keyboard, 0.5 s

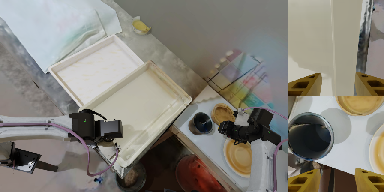R 552 692 216, 14 93 35, 94 -2 -35, 42. L -12 736 170, 21 96 17, -68 27 -68, 38. Camera 884, 19 87 45, 98 -22 0

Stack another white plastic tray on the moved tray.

L> x1
